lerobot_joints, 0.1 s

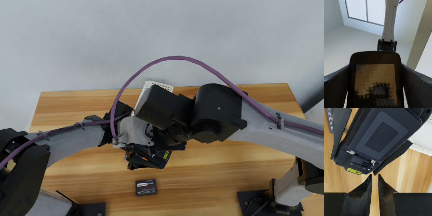R joints 71 104 112 -73 4 -24, 152 30 245, 20 37 -91, 98 2 22, 9. L joints -33 91 43 -22 83 -112, 132 42 195, -49 -86 -12, 87 -50 -3, 75. Camera -47 72 742, 52 -7 -85, -8 -100 4
{"right_j1.pos": 70.8, "right_j2.pos": 104.0, "right_j3.pos": 112.1, "right_j4.pos": -73.3, "right_j5.pos": 3.6, "right_j6.pos": -23.9, "right_grip.pos": 10, "left_j1.pos": -32.5, "left_j2.pos": 91.1, "left_j3.pos": 42.7, "left_j4.pos": -22.1, "left_j5.pos": 82.5, "left_j6.pos": -111.6, "left_grip.pos": 86}

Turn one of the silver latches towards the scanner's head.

{"right_j1.pos": 70.7, "right_j2.pos": 103.1, "right_j3.pos": 110.7, "right_j4.pos": -71.4, "right_j5.pos": 3.2, "right_j6.pos": -15.0, "right_grip.pos": 9, "left_j1.pos": -32.5, "left_j2.pos": 91.1, "left_j3.pos": 42.7, "left_j4.pos": -22.1, "left_j5.pos": 82.5, "left_j6.pos": -111.6, "left_grip.pos": 39}
